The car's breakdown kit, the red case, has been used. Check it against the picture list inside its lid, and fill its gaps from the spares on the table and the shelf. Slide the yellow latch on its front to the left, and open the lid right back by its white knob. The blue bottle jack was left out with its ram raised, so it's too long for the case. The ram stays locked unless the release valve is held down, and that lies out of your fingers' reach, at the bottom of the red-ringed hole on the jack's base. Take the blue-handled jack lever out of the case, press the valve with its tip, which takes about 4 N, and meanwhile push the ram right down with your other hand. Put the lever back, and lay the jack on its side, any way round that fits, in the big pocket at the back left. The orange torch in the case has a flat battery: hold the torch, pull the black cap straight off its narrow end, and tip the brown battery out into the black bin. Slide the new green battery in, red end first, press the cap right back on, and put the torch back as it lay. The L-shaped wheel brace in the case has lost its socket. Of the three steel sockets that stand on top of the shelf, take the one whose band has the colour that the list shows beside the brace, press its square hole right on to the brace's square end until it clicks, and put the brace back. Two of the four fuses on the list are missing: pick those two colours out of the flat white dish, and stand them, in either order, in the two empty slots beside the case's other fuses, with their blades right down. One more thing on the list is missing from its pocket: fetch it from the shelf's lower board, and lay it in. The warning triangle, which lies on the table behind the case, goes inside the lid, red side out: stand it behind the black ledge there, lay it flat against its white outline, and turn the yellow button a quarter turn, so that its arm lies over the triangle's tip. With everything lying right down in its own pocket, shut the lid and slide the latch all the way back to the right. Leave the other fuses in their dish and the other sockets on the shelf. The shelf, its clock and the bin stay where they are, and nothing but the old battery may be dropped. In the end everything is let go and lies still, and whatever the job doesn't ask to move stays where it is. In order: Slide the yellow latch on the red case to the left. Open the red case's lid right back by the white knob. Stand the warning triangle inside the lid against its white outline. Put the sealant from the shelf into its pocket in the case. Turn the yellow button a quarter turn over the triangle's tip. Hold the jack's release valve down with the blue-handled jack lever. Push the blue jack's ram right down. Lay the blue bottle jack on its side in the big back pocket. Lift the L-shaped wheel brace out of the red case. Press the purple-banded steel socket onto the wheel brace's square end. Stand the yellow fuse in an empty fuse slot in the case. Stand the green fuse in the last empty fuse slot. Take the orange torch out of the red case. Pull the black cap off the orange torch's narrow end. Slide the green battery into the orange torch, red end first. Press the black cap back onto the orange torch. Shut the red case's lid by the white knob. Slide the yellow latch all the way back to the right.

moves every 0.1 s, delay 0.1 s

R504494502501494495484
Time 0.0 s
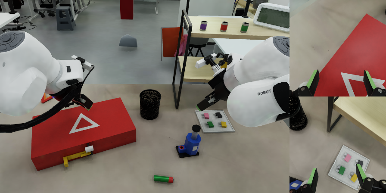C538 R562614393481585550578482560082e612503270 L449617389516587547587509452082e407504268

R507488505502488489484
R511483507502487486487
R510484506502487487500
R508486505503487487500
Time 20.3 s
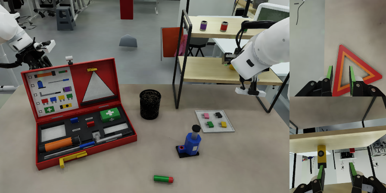C538 R584580410502562579400500502056e614504260 L399629446547588499499499400032e390541333

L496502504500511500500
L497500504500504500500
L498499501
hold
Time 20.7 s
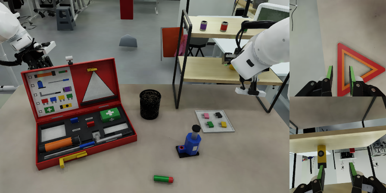C538 R584580410502562579400500502056e614504260 L398629447546588494489500401032e389545336

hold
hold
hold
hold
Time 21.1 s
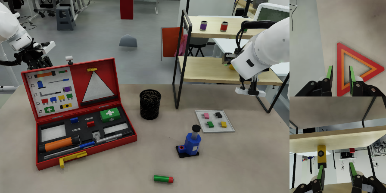C538 R584580410502562579400500502056e614504260 L398629447547588494489499401032e389545336

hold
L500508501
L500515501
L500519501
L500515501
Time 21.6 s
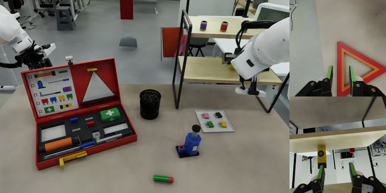C538 R584580410502562579400500502056e614504260 L398633447547588494489499401032e389546336

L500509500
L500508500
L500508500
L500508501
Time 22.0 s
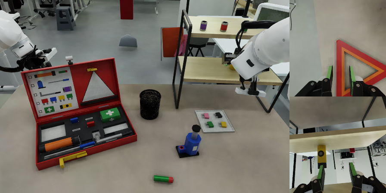C538 R584580410502562579400500502056e614504260 L397637447546588494489500401032e389547337

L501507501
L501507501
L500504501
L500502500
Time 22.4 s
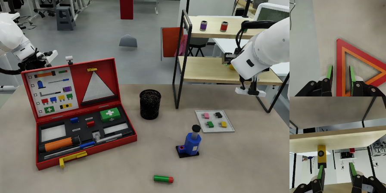C538 R584580410502562579400500502056e614504260 L398640447547588494489500401032e388548338

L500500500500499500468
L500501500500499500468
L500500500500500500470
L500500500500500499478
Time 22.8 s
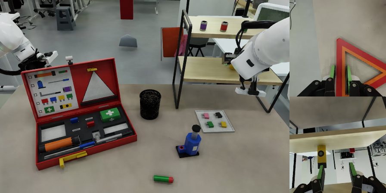C538 R584580410502562579400500502056e614504260 L398641447546588495489500401017e388548338

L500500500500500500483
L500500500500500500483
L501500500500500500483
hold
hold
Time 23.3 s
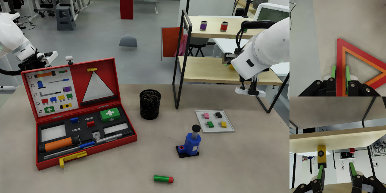C538 R584580410502562579400500502056e613504261 L398640447547588495489500401017e388548338

hold
R509499506502503500500
R518498512505507499500
R522499518506509498500
R517500518506508498500
R509500511504505499500
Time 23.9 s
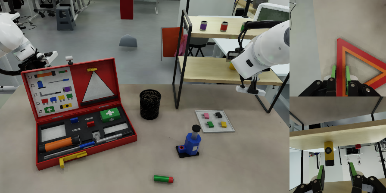C538 R591580416511556582401501513056e610504264 L398640447547588495489500401017e388548338

R506502510504504499500
R505504509503504499500
R505505512503504499500
R504504510503503500500
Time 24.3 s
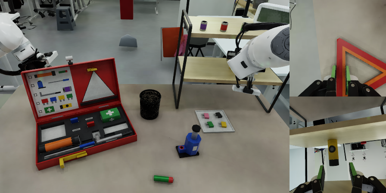C538 R594582420516552584402501519056e609503268 L398640447547588495489500401017e388548338

R503501505
R502501504503502499500
R503502505505504499500
R503504507506505499500
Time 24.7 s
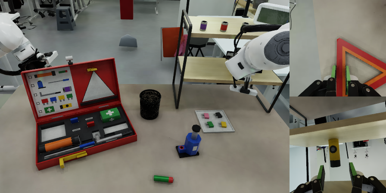C538 R595582422520548585403500523056e609503271 L398640447547588495489500401017e388548338

R502504507506505499500
R502501505505504499500
R500500502503502499500
hold
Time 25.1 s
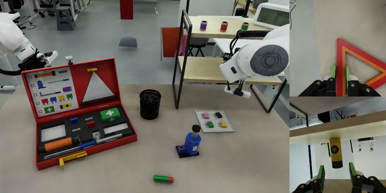C538 R596583425525542587404500528056e608503274 L398640447547588495489500401017e388548338

hold
hold
R503503507
R505507514
R507510520
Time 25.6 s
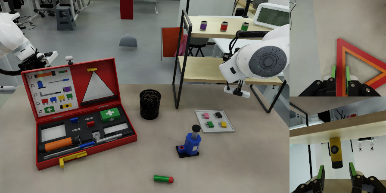C538 R596584427525542587404500528056e608503277 L398640447547588495489500401017e388548338

R506510520
R505507517
R504507514500499500500
R504505512
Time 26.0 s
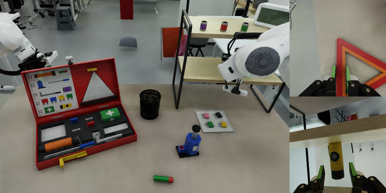C538 R598588433525542587404500528056e609504284 L398640447547588495489500401017e388548338

R504504510
R502503508
R502504507
R502503506
